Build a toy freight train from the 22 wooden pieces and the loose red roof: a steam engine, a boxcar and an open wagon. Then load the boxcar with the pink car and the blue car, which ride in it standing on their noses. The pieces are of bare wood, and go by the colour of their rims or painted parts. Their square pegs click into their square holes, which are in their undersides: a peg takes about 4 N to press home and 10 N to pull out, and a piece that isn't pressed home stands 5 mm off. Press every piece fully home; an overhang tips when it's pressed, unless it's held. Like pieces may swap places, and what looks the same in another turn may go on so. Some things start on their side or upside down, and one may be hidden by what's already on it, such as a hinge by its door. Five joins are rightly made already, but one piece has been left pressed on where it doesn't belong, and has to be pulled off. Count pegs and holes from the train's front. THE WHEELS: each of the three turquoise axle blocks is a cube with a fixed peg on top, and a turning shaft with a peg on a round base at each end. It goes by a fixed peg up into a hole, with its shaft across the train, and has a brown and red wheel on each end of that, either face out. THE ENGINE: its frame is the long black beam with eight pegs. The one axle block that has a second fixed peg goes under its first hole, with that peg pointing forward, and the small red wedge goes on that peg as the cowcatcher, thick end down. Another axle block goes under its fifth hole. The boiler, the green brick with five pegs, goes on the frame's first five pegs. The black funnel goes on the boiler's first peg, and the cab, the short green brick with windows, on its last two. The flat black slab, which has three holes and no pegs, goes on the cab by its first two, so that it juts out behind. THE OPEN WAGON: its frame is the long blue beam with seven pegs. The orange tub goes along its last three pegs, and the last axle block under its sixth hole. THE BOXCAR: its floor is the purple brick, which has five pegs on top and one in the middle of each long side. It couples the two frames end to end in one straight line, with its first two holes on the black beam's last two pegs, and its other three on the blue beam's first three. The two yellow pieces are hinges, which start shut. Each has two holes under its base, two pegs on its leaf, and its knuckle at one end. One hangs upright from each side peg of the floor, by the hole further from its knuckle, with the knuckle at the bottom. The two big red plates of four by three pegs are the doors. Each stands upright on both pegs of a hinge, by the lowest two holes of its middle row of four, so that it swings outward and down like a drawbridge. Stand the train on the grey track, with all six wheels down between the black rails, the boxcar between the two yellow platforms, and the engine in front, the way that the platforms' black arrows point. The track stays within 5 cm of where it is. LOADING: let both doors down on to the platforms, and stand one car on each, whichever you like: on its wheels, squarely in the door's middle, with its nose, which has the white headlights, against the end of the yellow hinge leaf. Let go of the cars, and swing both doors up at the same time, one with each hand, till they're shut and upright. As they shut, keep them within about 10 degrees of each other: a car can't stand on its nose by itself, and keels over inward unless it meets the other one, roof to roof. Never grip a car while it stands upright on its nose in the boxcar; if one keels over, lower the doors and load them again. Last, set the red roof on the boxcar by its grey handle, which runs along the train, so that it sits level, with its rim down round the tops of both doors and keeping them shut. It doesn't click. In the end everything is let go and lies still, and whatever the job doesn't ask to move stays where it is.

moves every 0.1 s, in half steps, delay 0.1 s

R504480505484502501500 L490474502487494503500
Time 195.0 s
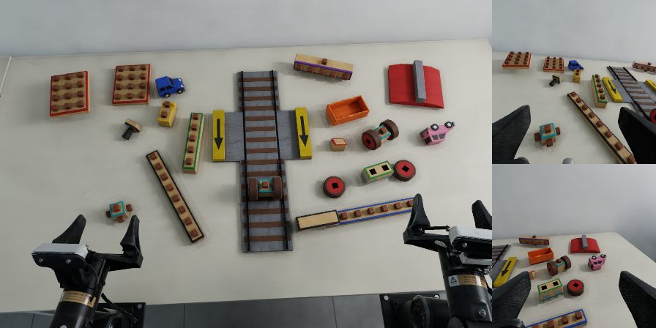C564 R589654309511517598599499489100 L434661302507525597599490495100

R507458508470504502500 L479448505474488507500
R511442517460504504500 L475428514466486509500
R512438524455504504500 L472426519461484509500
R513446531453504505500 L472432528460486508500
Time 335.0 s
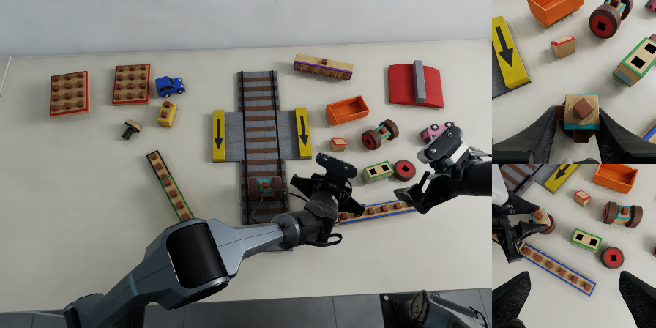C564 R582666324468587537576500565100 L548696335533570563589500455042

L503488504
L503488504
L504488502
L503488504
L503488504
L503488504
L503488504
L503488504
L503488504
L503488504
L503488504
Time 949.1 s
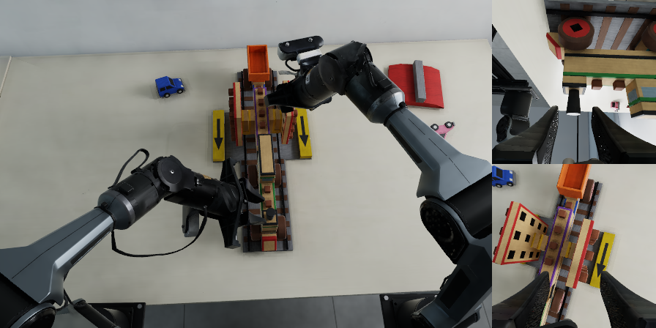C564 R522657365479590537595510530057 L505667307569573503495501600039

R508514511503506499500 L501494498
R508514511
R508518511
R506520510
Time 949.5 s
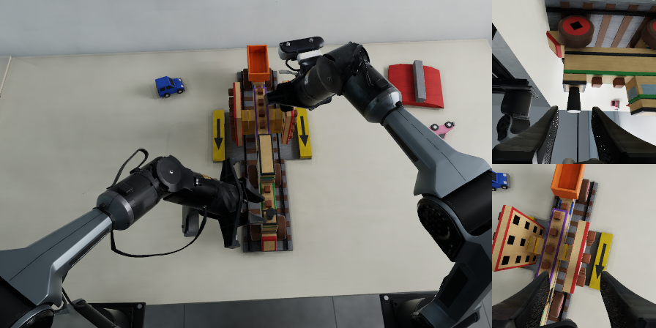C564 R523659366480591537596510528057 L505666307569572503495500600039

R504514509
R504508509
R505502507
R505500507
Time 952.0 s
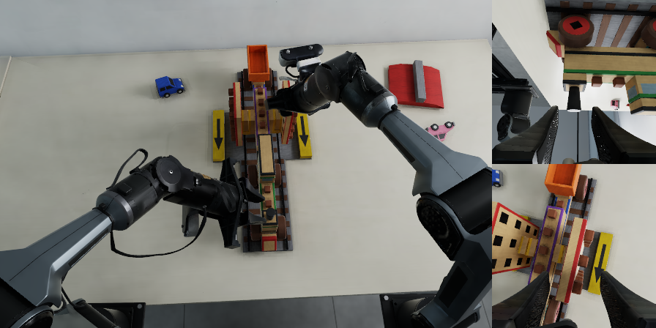C564 R524667367480590538596510527057 L505666307569572503495500600039

R519540503499514511500
R532532503495524518500
R539526502494532524500
R541520503495534527500
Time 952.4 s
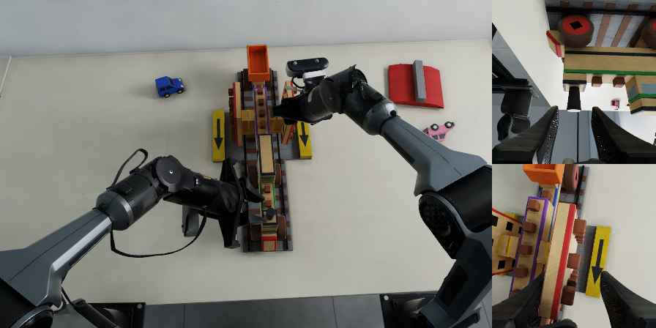C564 R528674367479590538597516517057 L505666307569572503495500600039

R537520503494534529500
R535524502494534529500
R530528502492532528500
R529532501492532528500
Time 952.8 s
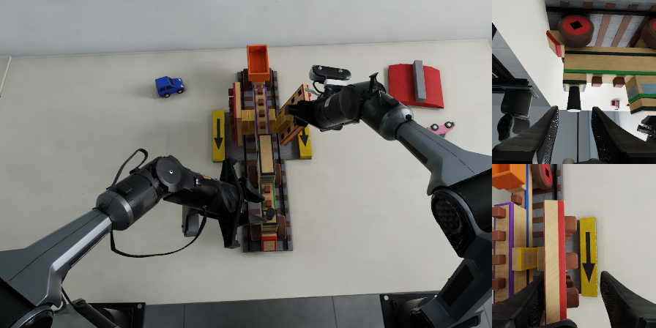C564 R536681367473588538595531495057 L505666307569572503495500600039

R523534503492532528500
R520538501492530525500
R514542503492528525500
R511548501490528524500
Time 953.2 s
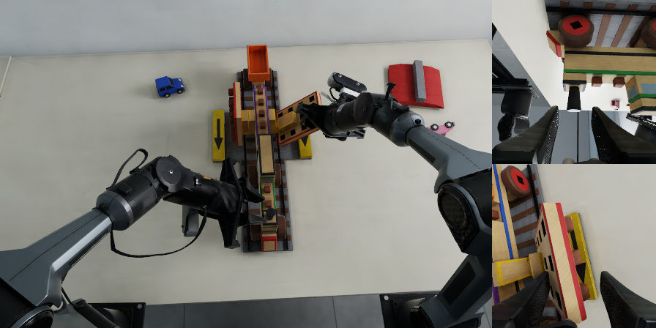C564 R539687367468586539588542478057 L505666307569572503495500600039

R506534501492518516500
R506528497493516514500
R508524493495512513500
R508522493496510512500
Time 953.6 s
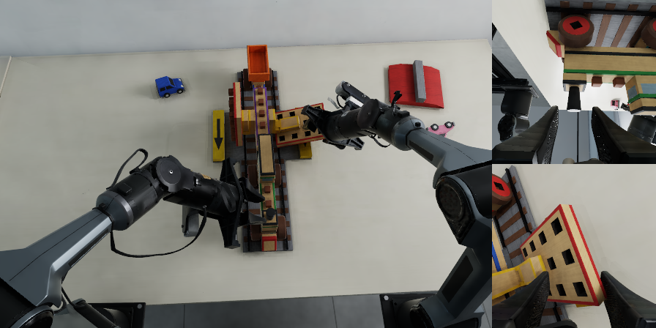C564 R541692366465585539581548467057 L505666307569572503495500600039

R510514489497506505500
R510504489
R511500488
R511494488
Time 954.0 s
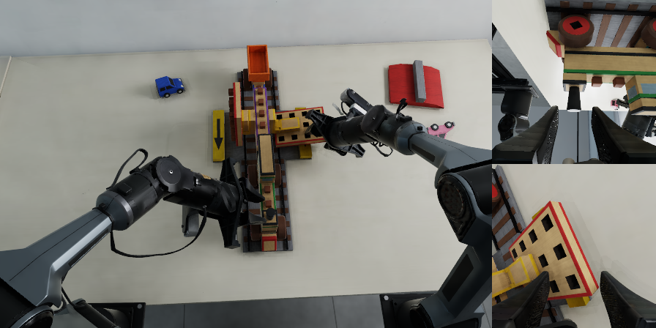C564 R542695364465586538579549463057 L505666307569572503495500600039

R510490489
R510488489
R507488495
R503488499
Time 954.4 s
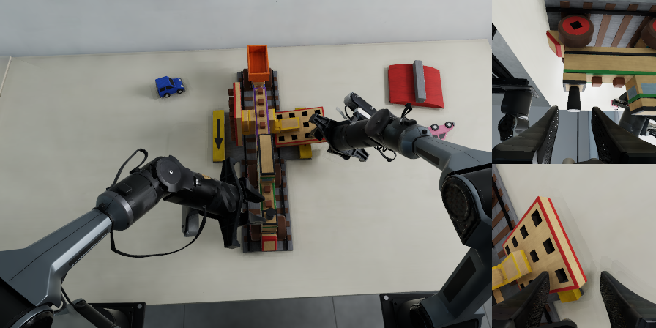C564 R544695362465586538579549463057 L505666307569572503495500600039

R500488500
R499488502
R499490502
R499490502
R499490502
R499490502
R499490502
R499490502
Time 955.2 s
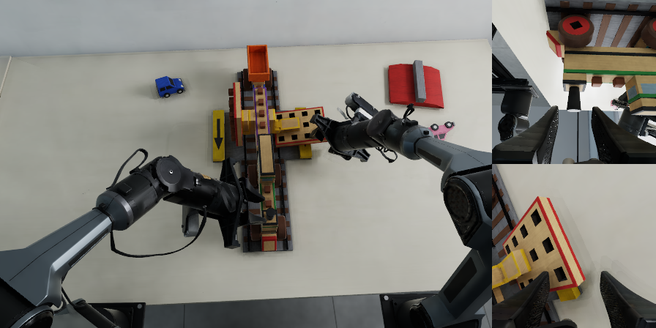C564 R544695362464585538579549463057 L505666307569572503495500600039

R499494502
hold
hold
hold
R503488495 L500490509514510503519
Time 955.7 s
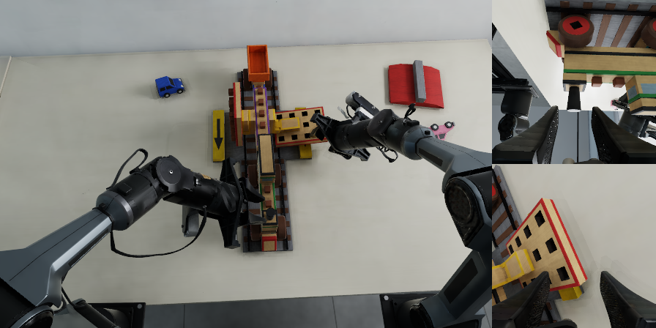C564 R544694362464585539579550464057 L505666307569572503496500600043

R505478491 L500478518526520507519
R509462487 L500472527536528509509
R509454482 L499474529539532511500
R506468483 L496478529538532513500
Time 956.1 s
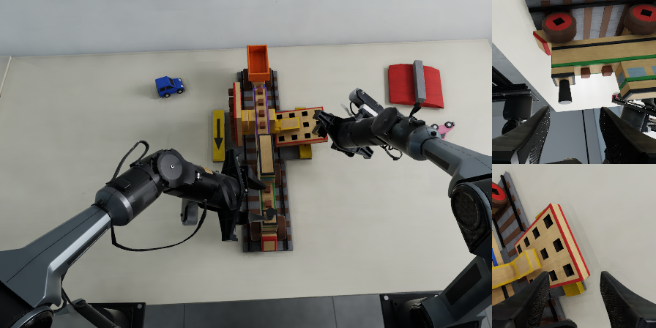C564 R546688361464584541579551465057 L505661311567574507507484599057

R502486488 L495482531537532515500
R501496494 L494484533538532517500
R500500496 L495488536537532519500
L493492539536530521500
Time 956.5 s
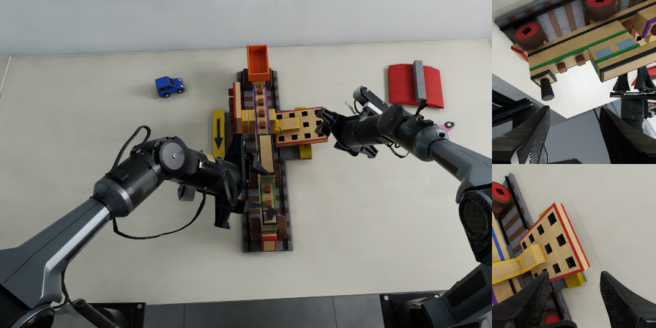C564 R546687360464584540578550464057 L504656318562577513527463589057

L493492539536532521500
R497498496 L492494541535532523500
R497498496 L492494541535532525500
L490494545535530525500
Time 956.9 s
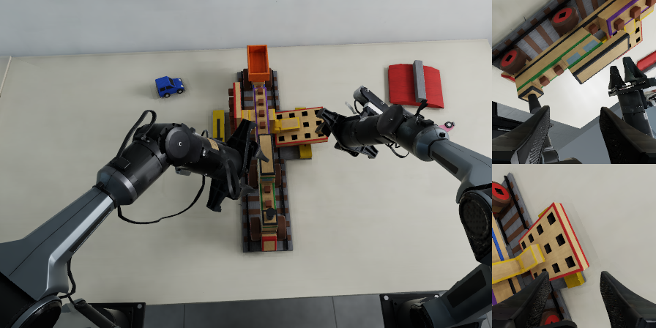C564 R546687360464585539578550464057 L503654323556581518543452576057

L490494546534530526500
L489496548533530528500
L488498550533530528500
L487500552532530530500
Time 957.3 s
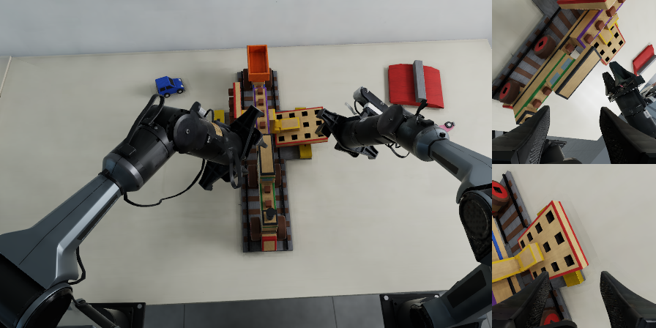C564 R546687360464585539579550463057 L501652332548584526561447559057

L488502554531530532500
L487502556530530533500
L486504558529530535500
L483506559526530536500
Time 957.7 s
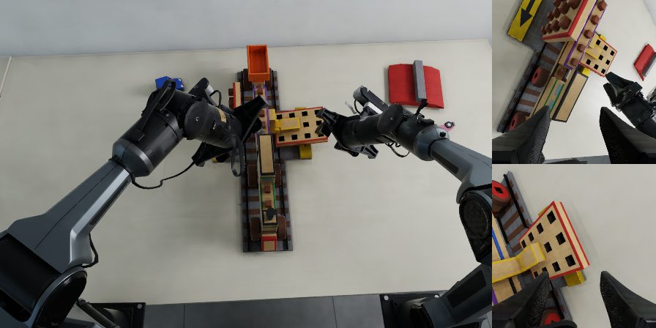C564 R546686360464585539579550464057 L499651341539586533577450540057

L482508561525530538500
L482512561525528538500
L481512562525528540500
L480514564522526541500
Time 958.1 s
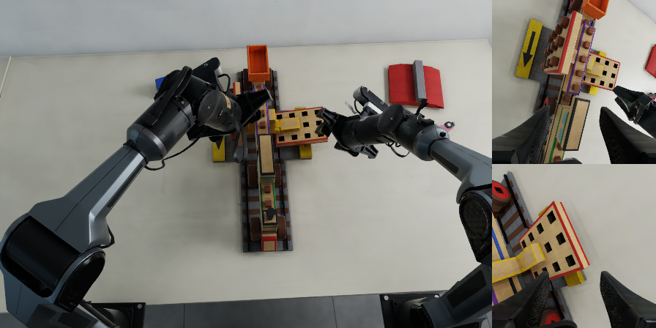C564 R546686360464585539579550464057 L495651352525588541591465519057

L480516564521526542500
L487514543514520530500
L491518536511518526500
L493518535508516524500
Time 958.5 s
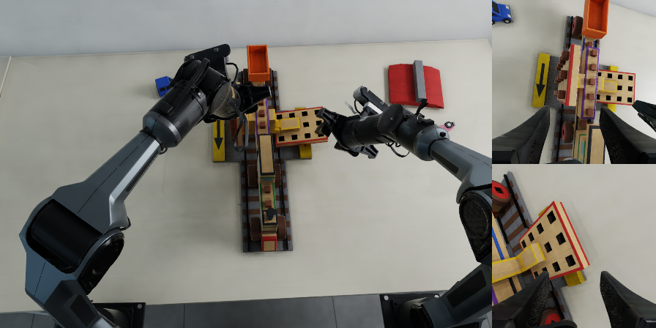C564 R546686360464585539579550464057 L492653359516587546597478509057

L493520535508516524500
L494518529507514522500
L497520519504510513500
L502522510503506508500
